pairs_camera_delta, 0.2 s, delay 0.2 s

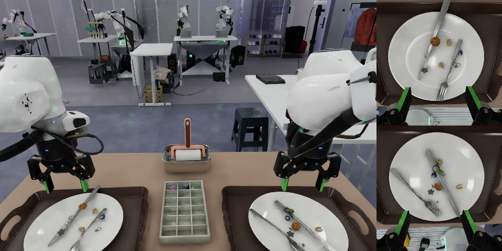R 293 164 629, 1 90 44, 100 1 -4, 86. L -316 170 638, 1 90 44, 100 -3 3, 87. Camera 572, -1 -90 -44

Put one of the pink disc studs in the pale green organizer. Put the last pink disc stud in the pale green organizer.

R: position x=+1 y=+26 z=+9 rotation rx=+0.1 ry=+18.2 rz=+8.9 grip=-54 | L: position x=-3 y=+23 z=+47 rotation rx=+1.5 ry=-16.2 rz=-9.7 grip=-56
